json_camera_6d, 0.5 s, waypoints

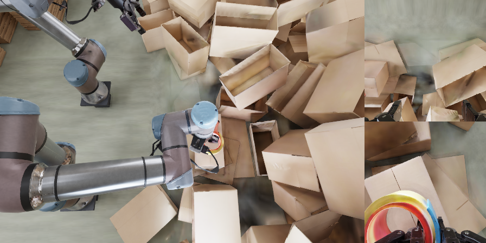R 90 75 777, 9 31 95, -91 -35 20, 23. L -148 -382 680, 49 27 83, -4 -94 33, 87. Camera 1047, 0 -33 -94
{"right": {"position": [0.090, 0.075, 0.777], "rotation": [-0.397, 0.882, -0.253, -0.913, -0.353, 0.202], "gripper": 0.023}, "left": {"position": [-0.148, -0.382, 0.680], "rotation": [-0.869, 0.201, 0.453, -0.043, -0.941, 0.335], "gripper": 0.087}}

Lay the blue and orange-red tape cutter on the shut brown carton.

{"right": {"position": [0.090, 0.075, 0.782], "rotation": [-0.380, 0.887, -0.261, -0.921, -0.336, 0.198], "gripper": 0.000}, "left": {"position": [-0.148, -0.382, 0.680], "rotation": [-0.869, 0.201, 0.453, -0.043, -0.941, 0.335], "gripper": 0.087}}
